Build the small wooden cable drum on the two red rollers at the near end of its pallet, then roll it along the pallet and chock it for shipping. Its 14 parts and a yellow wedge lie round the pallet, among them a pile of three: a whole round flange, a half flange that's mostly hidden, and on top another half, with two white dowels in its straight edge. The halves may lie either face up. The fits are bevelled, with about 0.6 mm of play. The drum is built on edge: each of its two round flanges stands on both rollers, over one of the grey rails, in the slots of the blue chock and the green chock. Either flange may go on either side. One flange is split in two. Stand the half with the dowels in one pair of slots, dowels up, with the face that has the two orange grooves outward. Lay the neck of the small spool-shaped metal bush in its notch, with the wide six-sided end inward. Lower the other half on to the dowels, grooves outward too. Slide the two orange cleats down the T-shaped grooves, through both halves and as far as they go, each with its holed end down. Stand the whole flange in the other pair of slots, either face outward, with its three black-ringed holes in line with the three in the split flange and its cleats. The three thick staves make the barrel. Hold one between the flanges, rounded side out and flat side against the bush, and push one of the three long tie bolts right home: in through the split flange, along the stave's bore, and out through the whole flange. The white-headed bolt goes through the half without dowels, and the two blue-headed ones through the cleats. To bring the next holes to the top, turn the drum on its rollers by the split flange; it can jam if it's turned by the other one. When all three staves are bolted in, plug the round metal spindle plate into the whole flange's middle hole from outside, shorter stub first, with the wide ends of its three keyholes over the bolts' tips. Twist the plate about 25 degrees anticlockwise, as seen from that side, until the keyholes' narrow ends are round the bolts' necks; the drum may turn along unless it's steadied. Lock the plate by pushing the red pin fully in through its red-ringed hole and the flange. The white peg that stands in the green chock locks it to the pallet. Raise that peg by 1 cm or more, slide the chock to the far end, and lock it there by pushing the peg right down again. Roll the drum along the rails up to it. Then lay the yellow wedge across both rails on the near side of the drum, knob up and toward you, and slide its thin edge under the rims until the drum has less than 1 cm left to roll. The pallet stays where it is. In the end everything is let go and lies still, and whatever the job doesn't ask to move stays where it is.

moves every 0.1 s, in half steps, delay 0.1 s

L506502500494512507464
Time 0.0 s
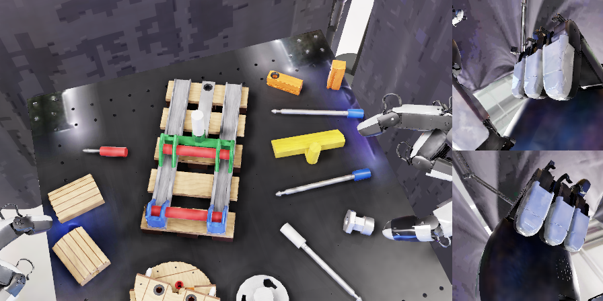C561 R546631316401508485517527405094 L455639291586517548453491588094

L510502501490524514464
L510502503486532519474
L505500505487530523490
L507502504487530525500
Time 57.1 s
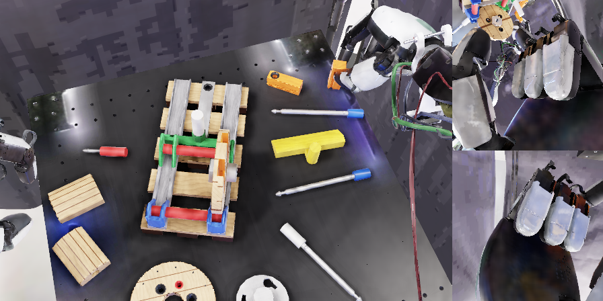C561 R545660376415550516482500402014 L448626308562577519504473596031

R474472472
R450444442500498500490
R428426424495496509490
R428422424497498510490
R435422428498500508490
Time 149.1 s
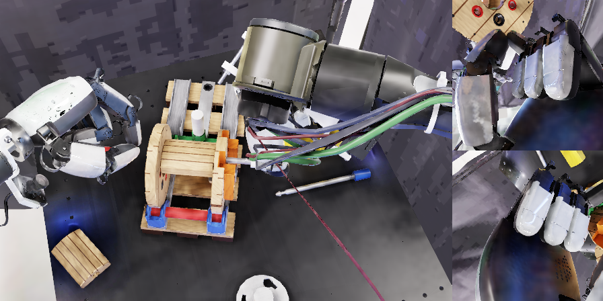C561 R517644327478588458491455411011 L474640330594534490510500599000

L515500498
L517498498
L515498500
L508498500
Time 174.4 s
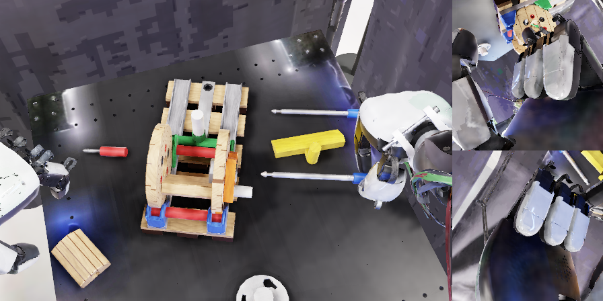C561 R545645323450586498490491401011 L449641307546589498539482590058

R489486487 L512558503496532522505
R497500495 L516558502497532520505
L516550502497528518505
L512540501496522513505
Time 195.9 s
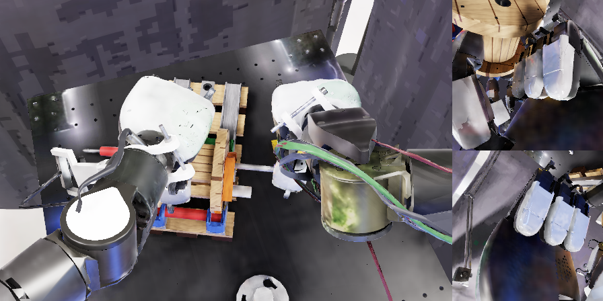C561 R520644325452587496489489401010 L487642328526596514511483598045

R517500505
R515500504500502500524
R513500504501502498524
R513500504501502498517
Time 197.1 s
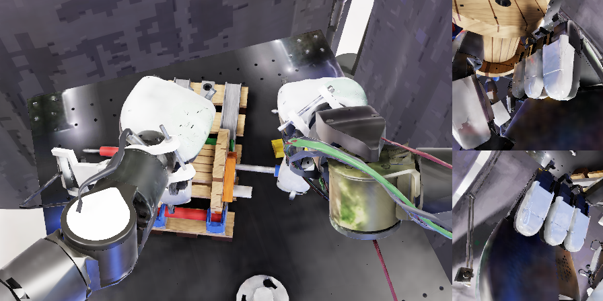C561 R522644326452588496489489401024 L487642328526596514511483598045

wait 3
R495500496499500502500
R489502493499500504500
R486502492496500505500
R488502492
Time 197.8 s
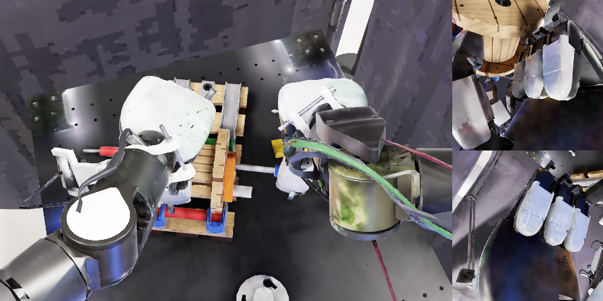C561 R521644325450587496488488401024 L487642328526596514511483598045

R491502495499500504474
R496500499499500502474
R500500500500500500484
R500500500500500500492
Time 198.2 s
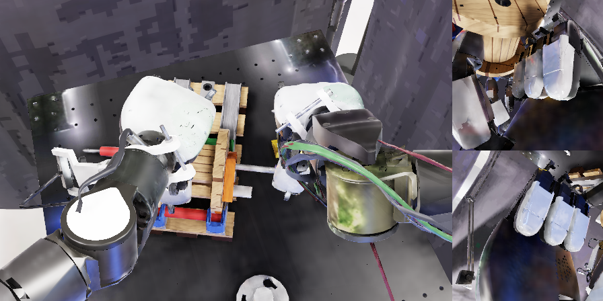C561 R520644325449586495488487401011 L487642328526596514512483598045

R498500499500500500492
R500500500500500500492
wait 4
R494500500
R489498503500498500492
R484498504
R482500503500496500492
R481500503
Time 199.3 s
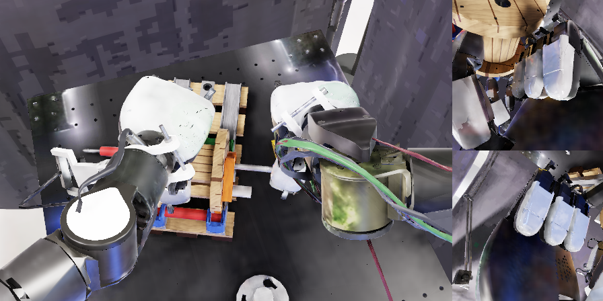C561 R519644325451587494489487401011 L487642328525596514511483598045

R478498504499494502492
R478498504501494504493
R479498502502496507493
R479498502502496507493
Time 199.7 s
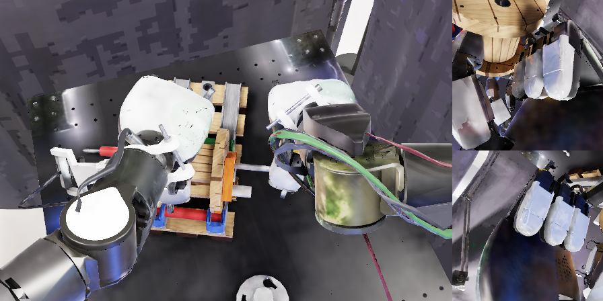C561 R519644325452588493489487402011 L487642328526596514511483598045

R479498502502496507493
R479496502502496507493
R479496502502496507493
R479496502502496507493
R479498502502496507493
R479498502502496507493
R479496502502496507493
R479496502502496507493
R479496502502496507493
R479498502502496507493
R484500500507496504493
R490500497514498502493
R485498496516496502493
R478498496516494502493
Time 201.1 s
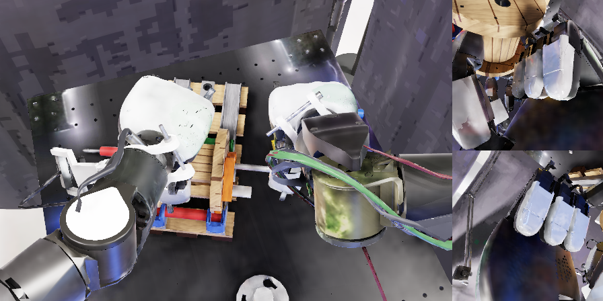C561 R519644325452588500488493401011 L487642328526596514511483598045

R481496503496494505493
R483496508479494507493
R485498508479496509493
R482498503493498509493
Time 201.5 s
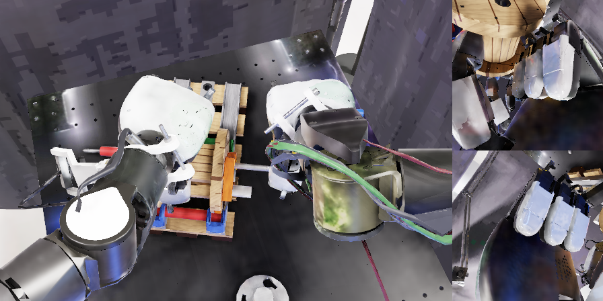C561 R519644325453588492490486402011 L487642328525596514511482598045

R482500499504498507493
R482500499507498506493
R482498499505496505493
R482498499503496505493
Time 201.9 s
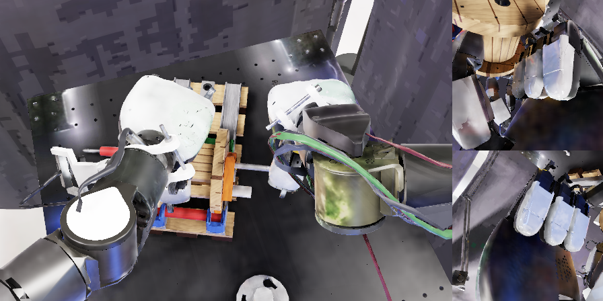C561 R519644325452588494489487401011 L487642328525596514511482598045

R482498499500496506493
R481498501500496506493
R481498501501496504493
R482498499501496504493
R482498499501496504493
R484498500500496506493
R484498500500496506493
R482498499500496506493
R484498500501496504493
R484498500501496504493
R490500499
R496500501501498504493
R501500502499498502493
R506500502500500500493
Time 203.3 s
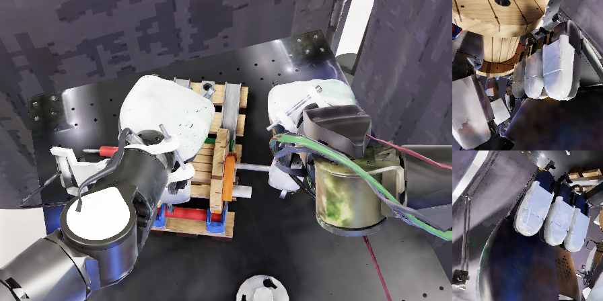C561 R519644325452587494489487401011 L487642328525596514511482598045

R508502502
R512502501
R514502502
R512502501501500498523
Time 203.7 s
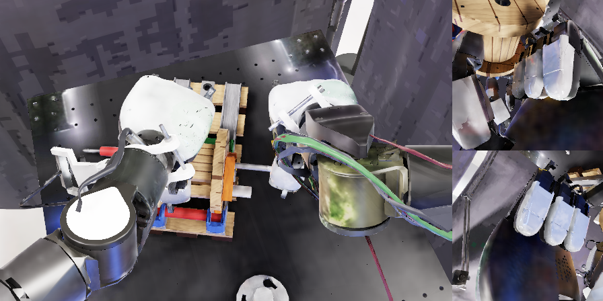C561 R519644325451587494490487401011 L487642328526596514511482598045

R512502501501502498523
R512502501499502498516
R510502501499502498511
R508500502501502498508
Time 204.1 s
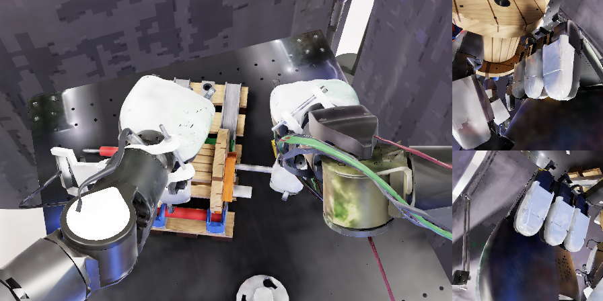C561 R519645325451587494490487401022 L487642328525596514511483598045

R508500500499502498506
R508500502499502498505
R506500502500502500505
hold
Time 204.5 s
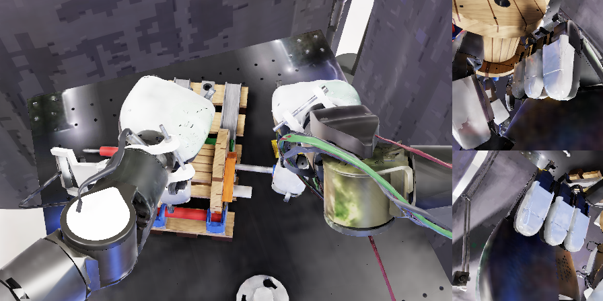C561 R520645325451587494490487401024 L487642328525596514511483598045

hold
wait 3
R494498498
R489496495501500502500
R485496494503502503500
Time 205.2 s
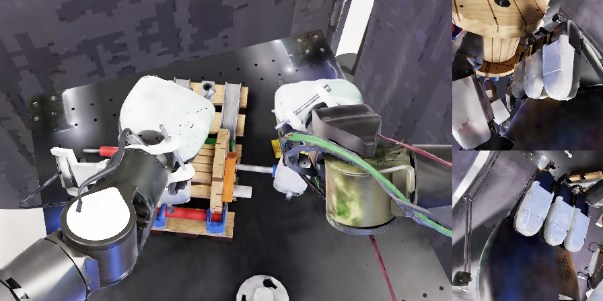C561 R520645326451587495488487401024 L487642328525596514511483598045

R481496493503500503500
R487498494501500502474
R493498496499500502474
R499498498500500500484
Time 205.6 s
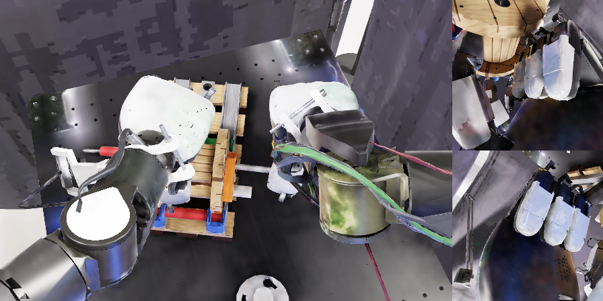C561 R518644325449586496488488401011 L487642328525596514511483598045

R498498499500500500493
R498500499500500500493
R496500499500500500493
hold
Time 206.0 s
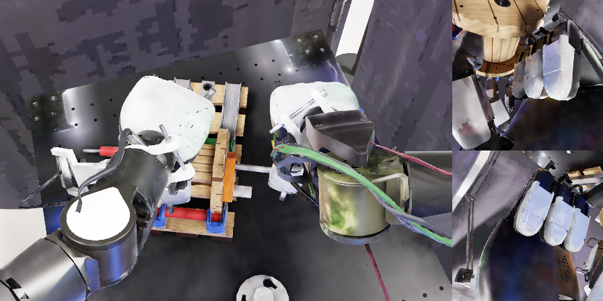C561 R518644325450586496488488401011 L487642328526596514511483598045

hold
hold
hold
R493498502500496500493
R489498503499494498493
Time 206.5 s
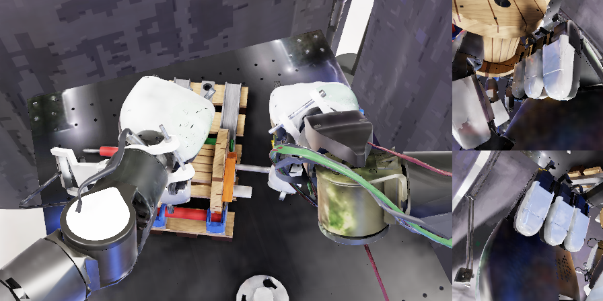C561 R518644325450587496488489401011 L487642328525596514511483598045

R482500503499494498493
R485500502
R490500499
R494500498
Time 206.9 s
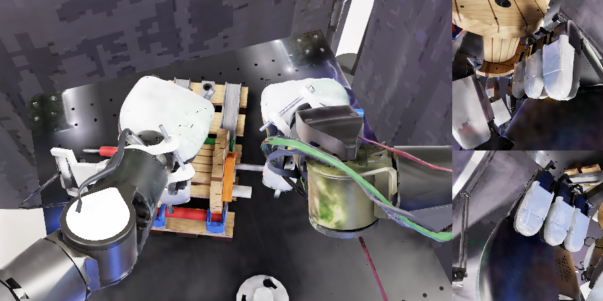C561 R517644325452588494490488401011 L487642328525596514511483598045

R494500498
R494500498
R496500499
hold
R489500501 L500500500500502500518
R483500502501500502493 L500500500500500500518
R479500500 L502500501500500500516
R491500502 L500500500500500500510
